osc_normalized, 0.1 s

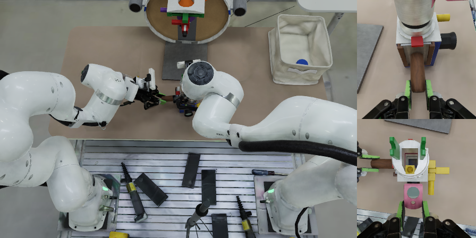R 288 -3 165, 28 5 -96, 18 -98 0, 29. L 351 109 70, 8 -74 -67, -99 -10 -1, 24. Camera -245 18 1165, 42 2 -91, 2 -100 -1

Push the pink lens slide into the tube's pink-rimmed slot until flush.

[0.006, 0.000, 0.000, 0.001, 0.001, 0.003, 1.00, 0.000, 0.000, 0.000, 0.000, 0.000, 0.000, 1.00]
